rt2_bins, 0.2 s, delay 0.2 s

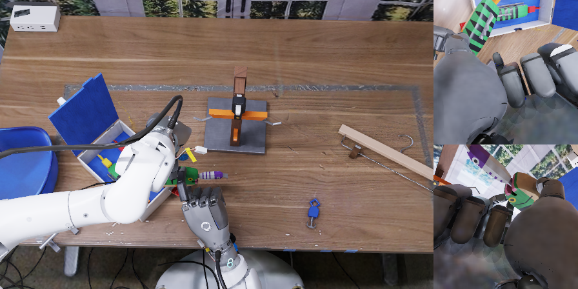R 422 114 162, 97 10 -23, -23 0 -97, 44, tips -75 -135 228, -75 -191 230, -35 -148 128, -15 -150 123, 1 -156 118. L 436 150 215, -22 30 -93, 97 2 -22, 48, tips -61 142 222, -61 199 222, -27 155 120, -5 155 118, 13 161 109. Camera 53 51 1195, 40 -1 -92, -1 -100 0

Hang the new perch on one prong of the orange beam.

0 128 128 128 128 128 128 255 128 128 128 128 128 128 128 128 128 128 128 128 128 128 128 128 130 123 128 128 128 121 128 128 128 128 128 128 128 128 128 128 128 128 128 128 128
